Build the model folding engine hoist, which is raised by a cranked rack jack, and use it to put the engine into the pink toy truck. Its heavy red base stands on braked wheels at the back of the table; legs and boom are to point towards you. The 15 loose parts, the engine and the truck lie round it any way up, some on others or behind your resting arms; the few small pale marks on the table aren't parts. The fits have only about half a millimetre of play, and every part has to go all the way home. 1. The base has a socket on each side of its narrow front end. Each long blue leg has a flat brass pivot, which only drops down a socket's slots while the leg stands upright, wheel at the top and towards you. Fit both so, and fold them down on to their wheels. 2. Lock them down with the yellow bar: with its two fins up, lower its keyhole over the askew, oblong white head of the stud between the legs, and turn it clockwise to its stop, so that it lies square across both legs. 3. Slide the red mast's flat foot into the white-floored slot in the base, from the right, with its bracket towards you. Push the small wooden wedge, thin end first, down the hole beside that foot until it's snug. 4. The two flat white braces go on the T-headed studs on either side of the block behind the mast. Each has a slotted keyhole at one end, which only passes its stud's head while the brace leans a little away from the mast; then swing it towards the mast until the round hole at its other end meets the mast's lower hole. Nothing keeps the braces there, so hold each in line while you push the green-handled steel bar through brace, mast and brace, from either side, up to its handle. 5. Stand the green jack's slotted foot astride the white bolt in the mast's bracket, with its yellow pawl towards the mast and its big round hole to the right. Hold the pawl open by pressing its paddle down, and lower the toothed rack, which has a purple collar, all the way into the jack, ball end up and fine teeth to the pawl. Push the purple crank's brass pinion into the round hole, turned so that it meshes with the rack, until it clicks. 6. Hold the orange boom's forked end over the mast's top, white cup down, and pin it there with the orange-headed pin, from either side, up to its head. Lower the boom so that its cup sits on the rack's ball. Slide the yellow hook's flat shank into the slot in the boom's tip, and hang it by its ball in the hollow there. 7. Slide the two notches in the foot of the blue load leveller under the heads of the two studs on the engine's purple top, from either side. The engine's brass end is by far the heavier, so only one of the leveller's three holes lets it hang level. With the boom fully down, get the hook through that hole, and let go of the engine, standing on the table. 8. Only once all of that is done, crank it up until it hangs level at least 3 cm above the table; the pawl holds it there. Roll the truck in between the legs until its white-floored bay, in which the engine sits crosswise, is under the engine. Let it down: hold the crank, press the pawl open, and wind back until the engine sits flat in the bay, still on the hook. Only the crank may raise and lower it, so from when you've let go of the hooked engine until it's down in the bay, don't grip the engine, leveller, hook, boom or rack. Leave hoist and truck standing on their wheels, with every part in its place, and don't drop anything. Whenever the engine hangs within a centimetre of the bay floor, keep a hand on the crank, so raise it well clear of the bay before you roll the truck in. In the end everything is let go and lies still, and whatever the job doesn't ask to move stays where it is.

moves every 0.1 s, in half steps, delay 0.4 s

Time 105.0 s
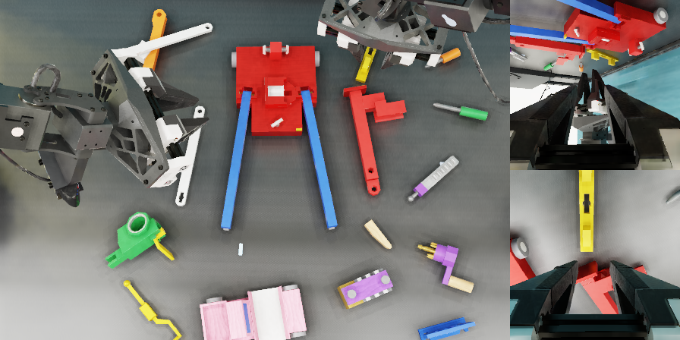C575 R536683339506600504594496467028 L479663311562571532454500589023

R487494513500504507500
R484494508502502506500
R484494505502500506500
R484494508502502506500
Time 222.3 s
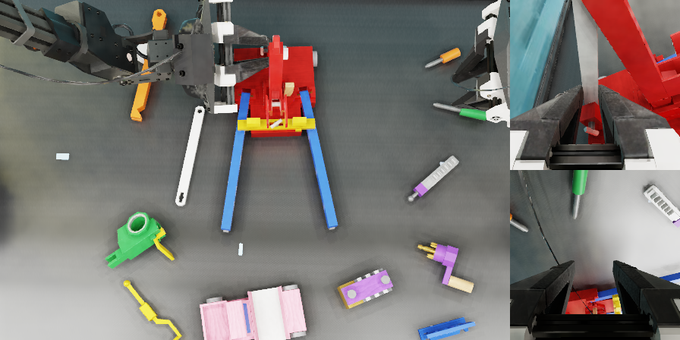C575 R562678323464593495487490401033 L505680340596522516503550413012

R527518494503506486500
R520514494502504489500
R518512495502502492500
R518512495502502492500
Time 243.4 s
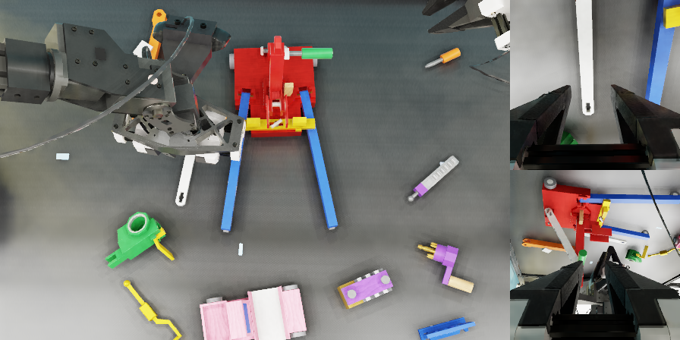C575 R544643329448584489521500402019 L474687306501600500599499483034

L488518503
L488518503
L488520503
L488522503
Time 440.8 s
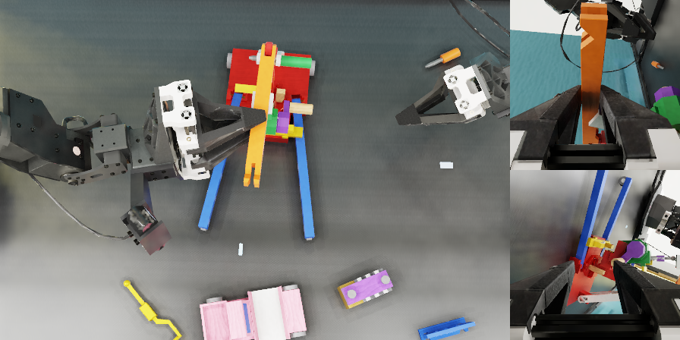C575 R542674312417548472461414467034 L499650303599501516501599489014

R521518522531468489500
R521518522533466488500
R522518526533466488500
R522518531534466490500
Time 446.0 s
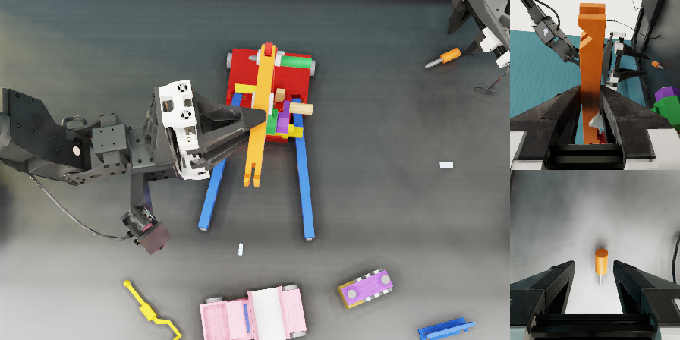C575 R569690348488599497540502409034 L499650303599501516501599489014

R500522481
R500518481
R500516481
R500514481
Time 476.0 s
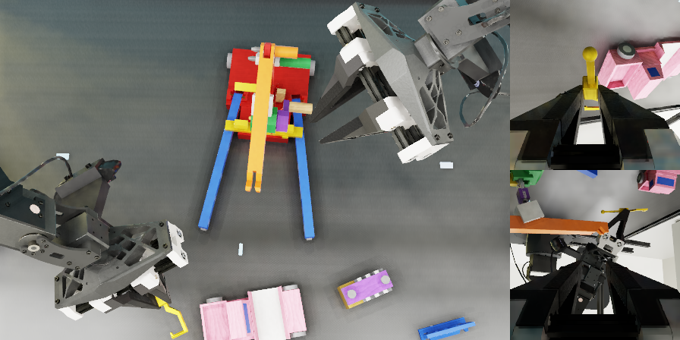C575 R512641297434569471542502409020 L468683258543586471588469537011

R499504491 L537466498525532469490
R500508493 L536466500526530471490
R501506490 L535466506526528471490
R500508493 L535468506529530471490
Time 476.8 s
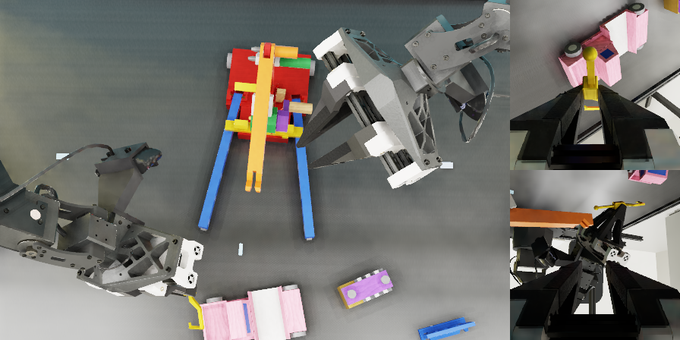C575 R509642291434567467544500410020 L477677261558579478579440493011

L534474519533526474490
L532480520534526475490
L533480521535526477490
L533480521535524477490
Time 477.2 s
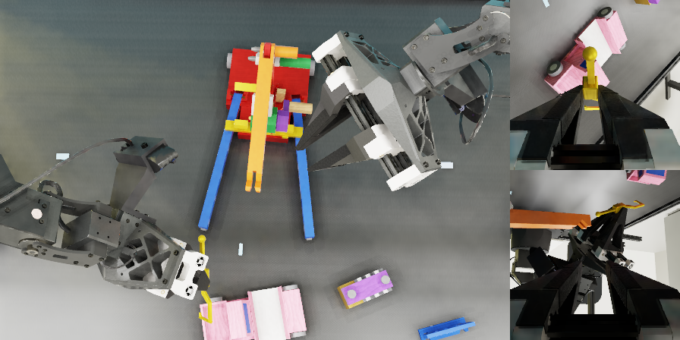C575 R509642290434567467545500411020 L481674263565574481567433468011

L531480522535524477490
L529482522535524477490
L527484523535524480490
L526484521536524479490
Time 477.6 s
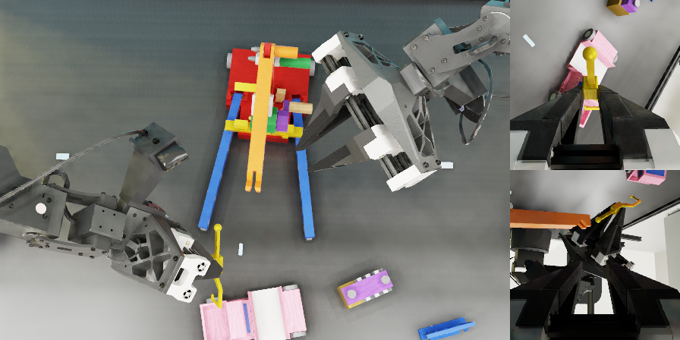C575 R509642290434567467545500411020 L486671267571568485552434445011

L524488522537524480490
L523488524537524480490
L523490524537524483490
L521490525537524483490
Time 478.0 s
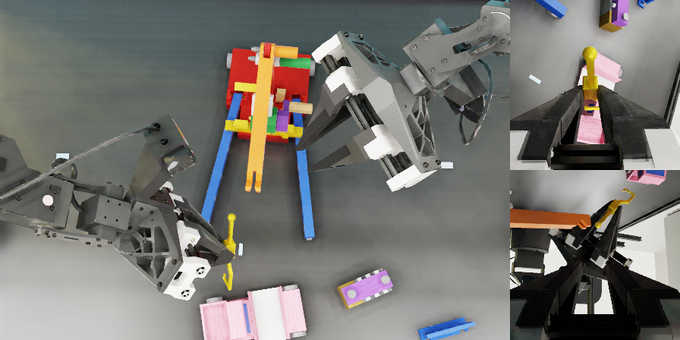C575 R509642290434567467545500411020 L489669271577563488535443426011

L520490523537522483490
L519488521537522483490
L514492517533520485490
L512492514523516487490
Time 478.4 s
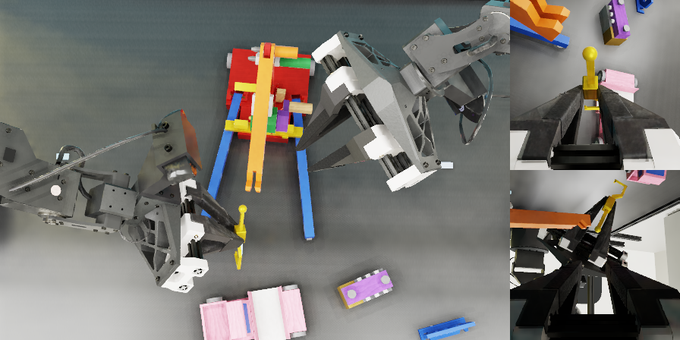C575 R509642290434567467545500411020 L492668276581558490518459411011

L509496511522516490490
L508498512524516489490
L507500510521514491490
L507498510519512492490
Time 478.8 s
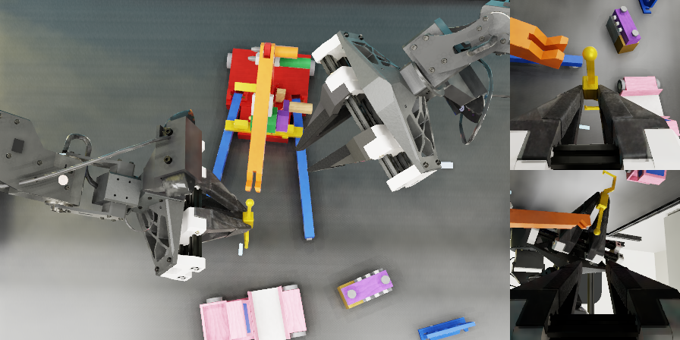C575 R509642290434567467545500411020 L495667279584554491504478403011

L505498511519512492490
L503498505513508494490
L501498502505504497490
hold
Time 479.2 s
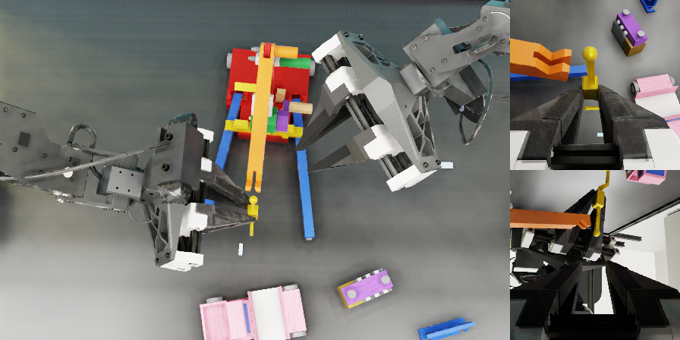C575 R509642290434567467545500411020 L496667282586551490494491401011

hold
hold
hold
hold
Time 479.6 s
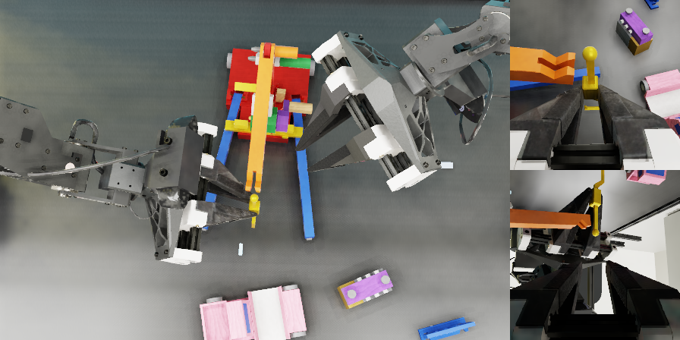C575 R509642290434567467545500411020 L496667283586550490490498401011

L499500498501502497490
L496502501
hold
hold
hold
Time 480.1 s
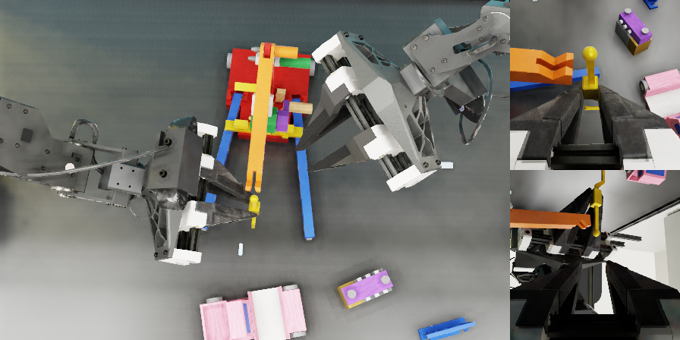C575 R509642290434567467545500411020 L496667283586549490489498401011

hold
hold
hold
hold
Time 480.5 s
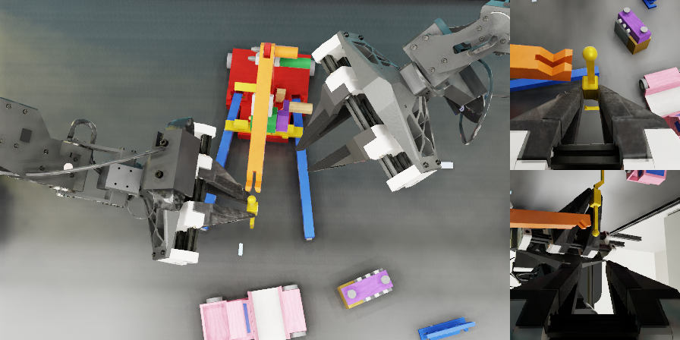C575 R509642290434567467545500411020 L496667283587549490489499401011

hold
hold
L502498503
L502496503
L502500503
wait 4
L503496501
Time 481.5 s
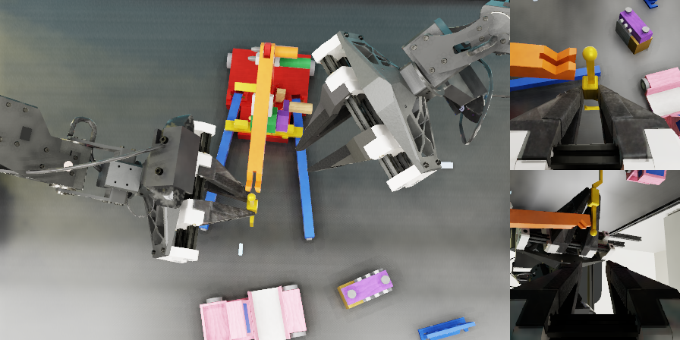C575 R509642290434567467545500411020 L496667283587549490489498401011

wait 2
L504498502
L502498503
L504498502
L502500503
L503498505
L501498504
L502498503
L502498503
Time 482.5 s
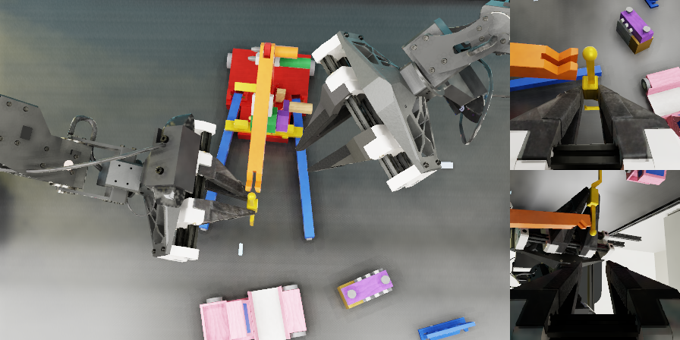C575 R509642290434567467545500411020 L496667284587549490489499401011

hold
L502498503
L502496503
L502496503
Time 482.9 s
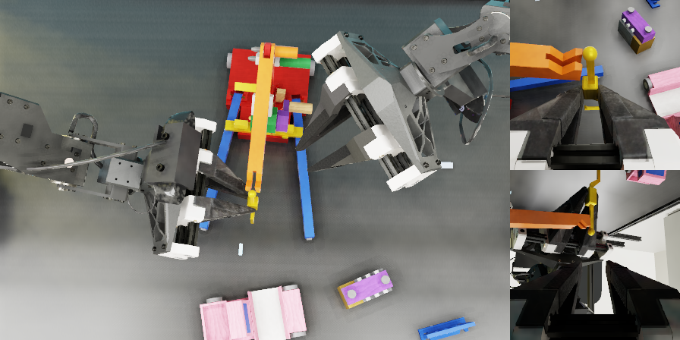C575 R509642290434567467545500411020 L496667284587549490489499401011

L501498502
hold
L502498503
L502498503
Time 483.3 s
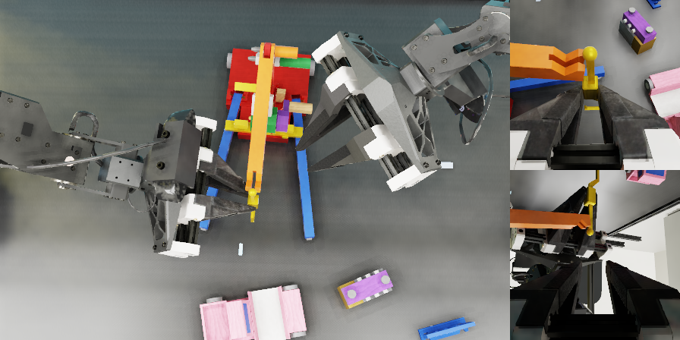C575 R509642290434567467545500411020 L496667285587549490489499401011

hold
L499500503
hold
L499500503
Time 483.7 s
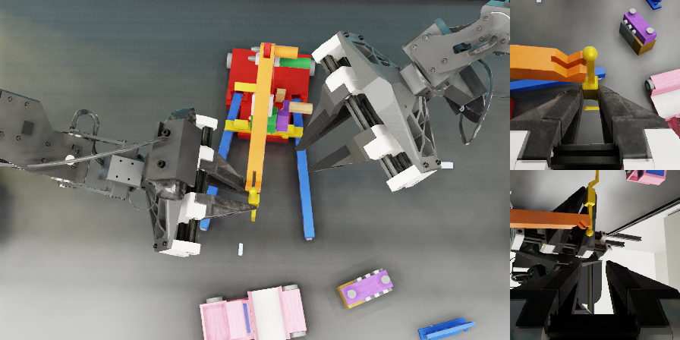C575 R509642290434567467545500411020 L496667285587549490489499401011

L501500504
L501500504
hold
hold
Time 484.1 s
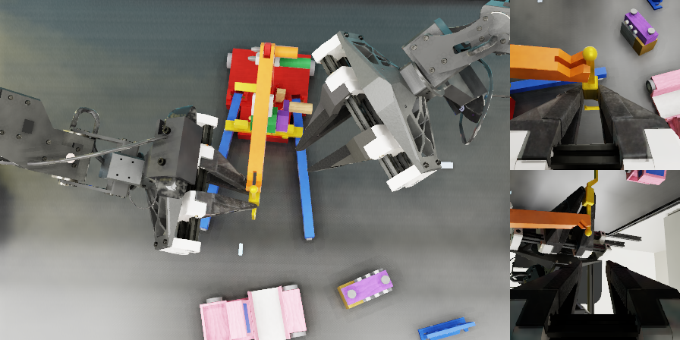C575 R509642290434567467545500411020 L496667285587549490489499401011

hold
hold
hold
L501502504
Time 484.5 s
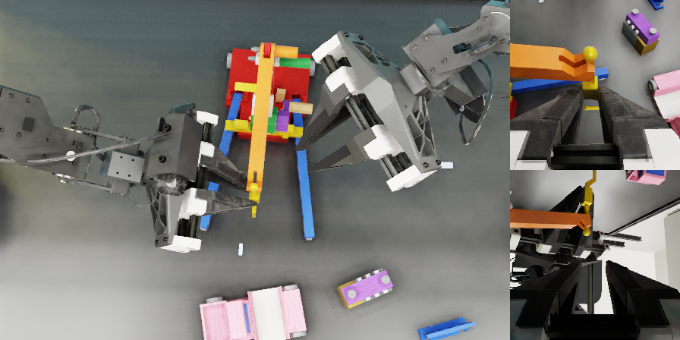C575 R509642290434567467545500411020 L496667286587549490489499401011

L501504509501498502490
L500504512
L502506511
L501508509
L501506504
L499506503
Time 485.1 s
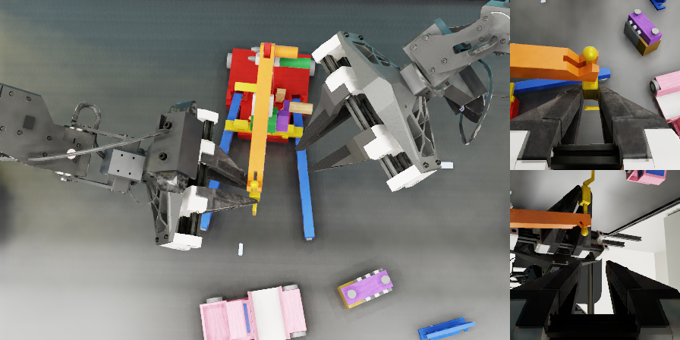C575 R509642290434567467545500411020 L497667287587549490489499401011

L500506500
L500506500
L497506499
L497506499
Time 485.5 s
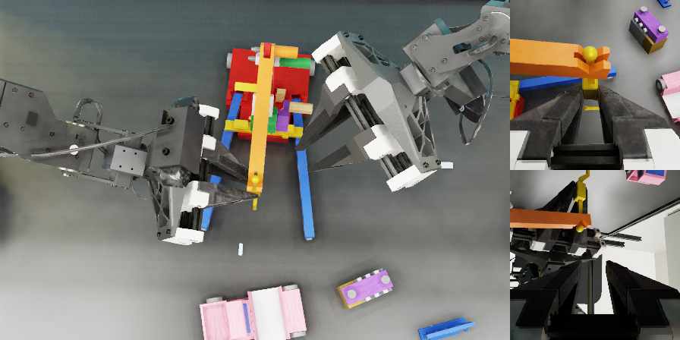C575 R509642290434567467545500411020 L497668288586549491490499401011

hold
hold
hold
hold
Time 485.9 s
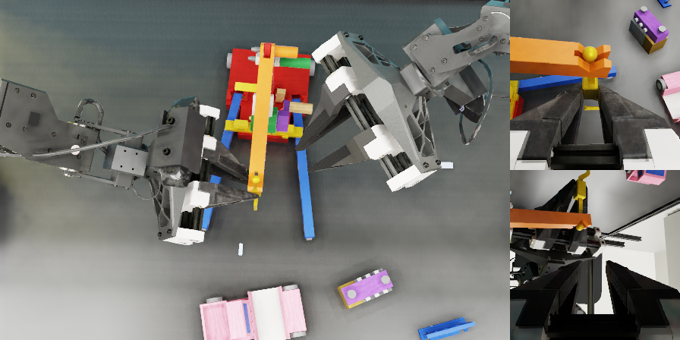C575 R509642290434567467545500411020 L497668289587549491490499401011

hold
L497504499
hold
L499502498500500500514
L497502499500500500509
L497504499500500500507
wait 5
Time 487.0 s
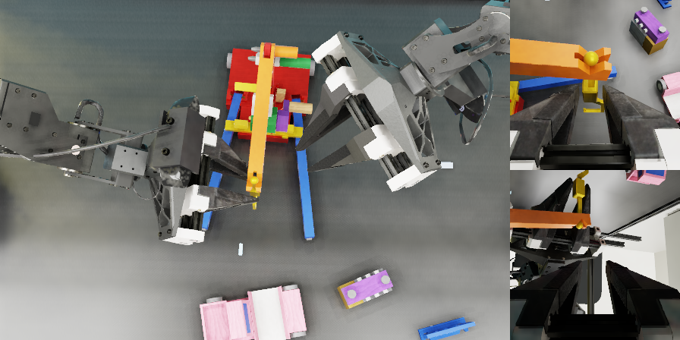C575 R509642290434567467545500411020 L497668289587549491490499401020

L484492501501502502524
L468480502500502500524
L459474496498500504515
L457476490497500507500
L471492471495502515500
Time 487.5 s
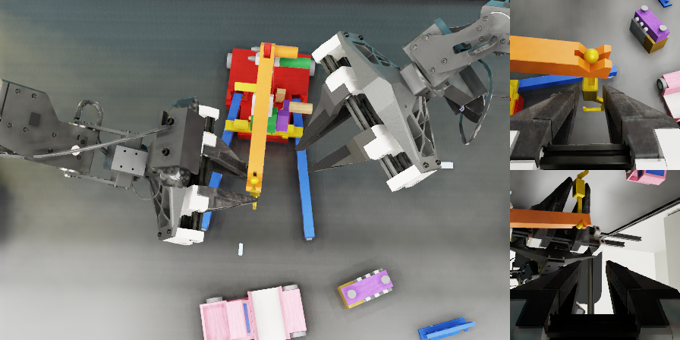C575 R509642290434567467545500411020 L496669288587549491490499401025

L483512456495502522500
L497522440497498528500
L508520435500494529500
L517512439500488529500
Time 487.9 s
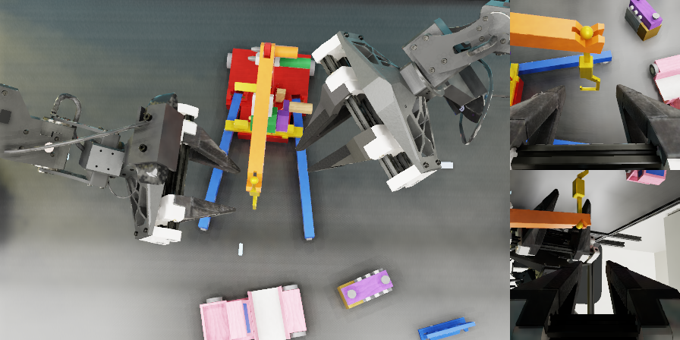C575 R509642290434567467545500411020 L490667288584553490490497401044

L517506460503486515500
L520502465508482509500
L534492461516478499500
L549482451523476492500
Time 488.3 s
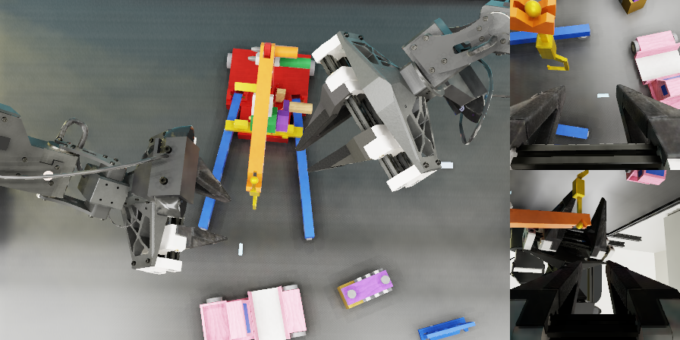C575 R509642290434567467545500411020 L488672279574567491494493400044

L565470443523476480500
L572464446519474474500
L554468465513482480500
L555474464509486477500
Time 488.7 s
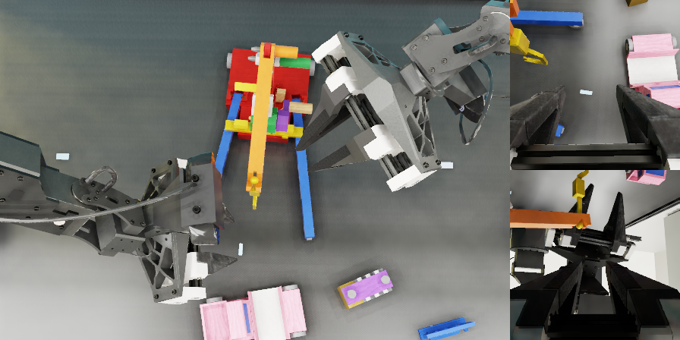C575 R509642290434567467545500411020 L491674274568573502510494401044

L566480462506482472500
L561482462504484473500
L555494464506490480500
L554500469505492482500
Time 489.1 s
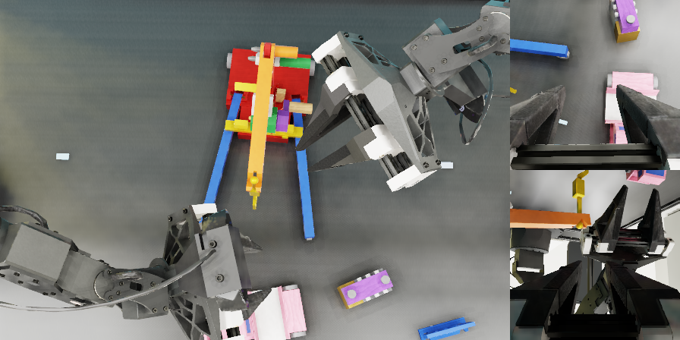C575 R509642290434567467545500411020 L500672266573565519523501403044

L550504477503492483500
L542498480502494484500
L530490483502496489500
L523490487502498492500
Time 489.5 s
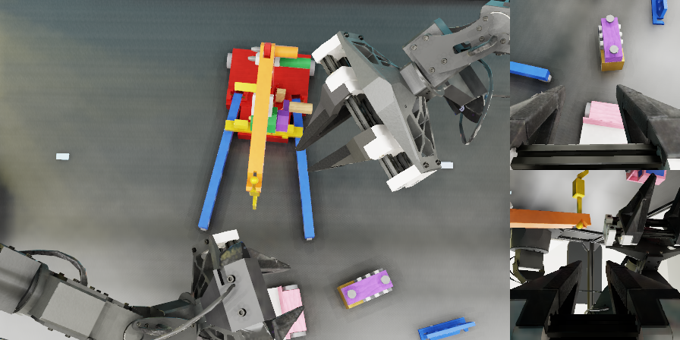C575 R509642290434567467545500411020 L509673261578557527532500405044

L522492490502498492500
L522492493500496493500
L521490491502498492500
L520488494499498491500
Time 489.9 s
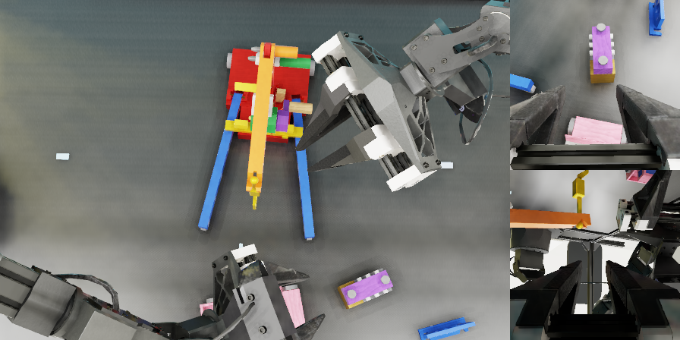C575 R509642290434567467545500411020 L514677259579553530536500407044

L520490494499498491500
L521488496500496493500
L517482496502498492500
L512478497500498493500
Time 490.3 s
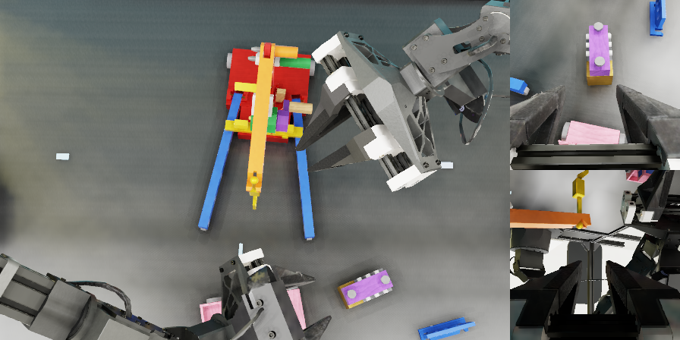C575 R509642290434567467545500411020 L516680258579553532537501407044

L511476498500498493500
L511476495500500493500
L509476496500500493500
L511474495500500493500
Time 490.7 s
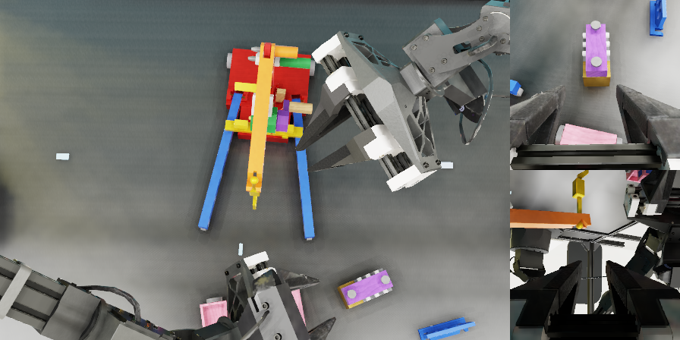C575 R509642290434567467545500411020 L517681258579552532537501407044

L508478497498498494500
L505484497
L503488498
L501492494
L501494497
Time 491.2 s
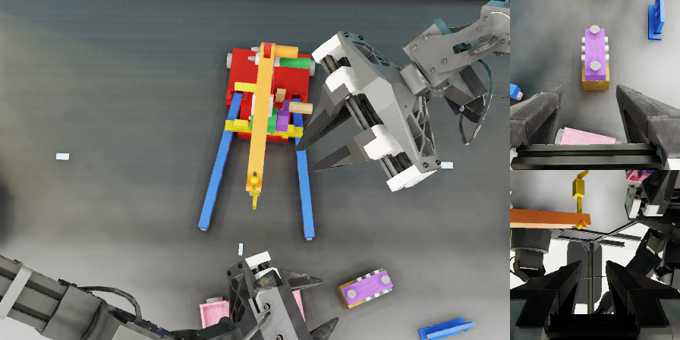C575 R509642290434567467545500411020 L518680258580551533538501407044

L499492496
L501494497
L501494502
L500496500
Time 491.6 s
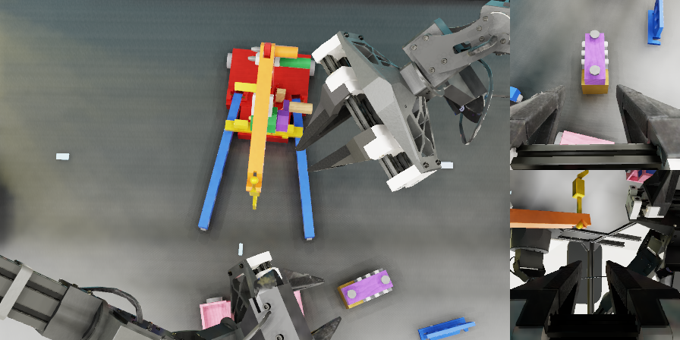C575 R509642290434567467545500411020 L518680258580550533538500408044

hold
hold
hold
hold
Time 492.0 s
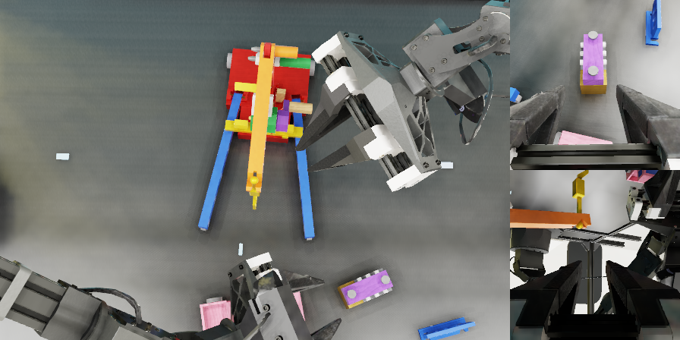C575 R509642290434567467545500411020 L518679257580550533538500407044

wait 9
L514514503
L524526508502500499500
L524530511
L521540517
L521540522
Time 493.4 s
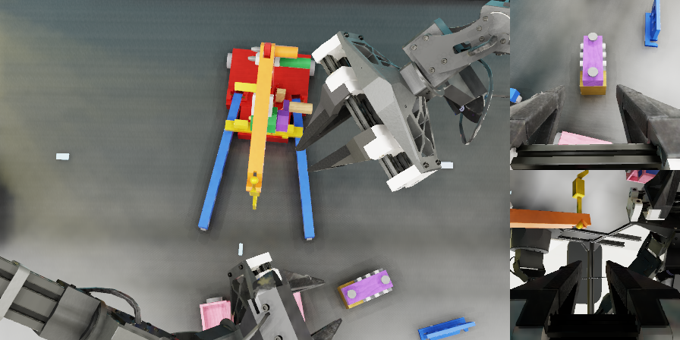C575 R509642290434567467545500411020 L519678257580550533538499408044

L521540522
L518540520
L513530516
L511530517
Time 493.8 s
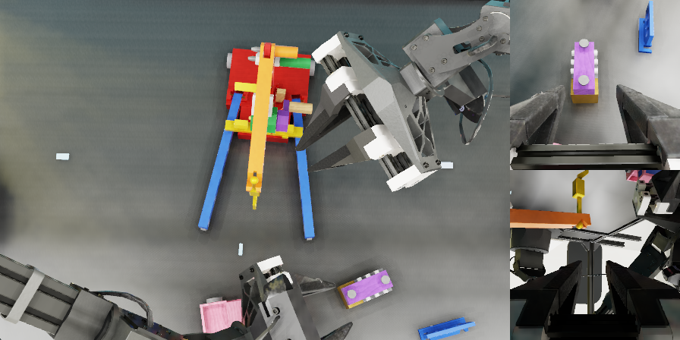C575 R509642290434567467545500411020 L522680257582548532537498407044

L511530517
L513532516
L510532520
L509528518
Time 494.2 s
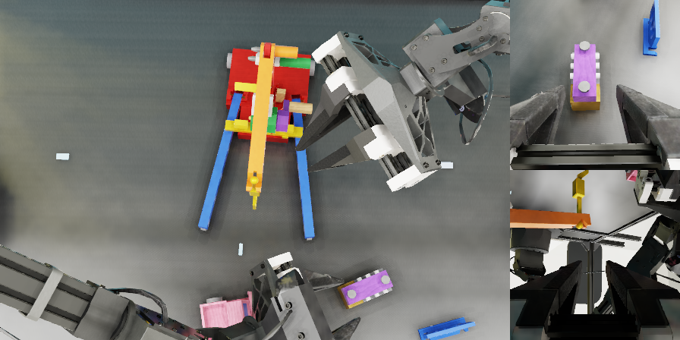C575 R509642290434567467545500411020 L525683258582548532537498407044

L508528516
L504524514
L503522515
L502520513
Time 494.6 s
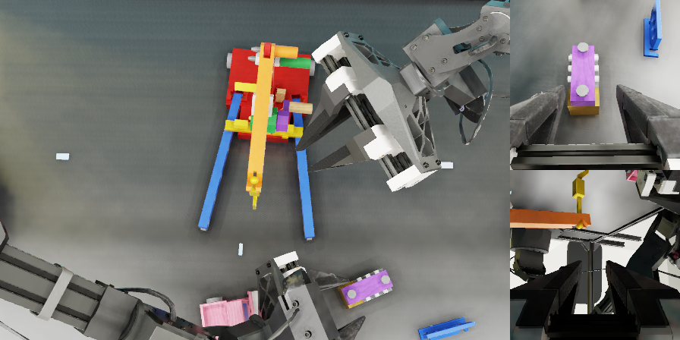C575 R509642290434567467545500411020 L527684258582548532537498407044

L502520513
L500520512
L502516511
L500510507
L501506504
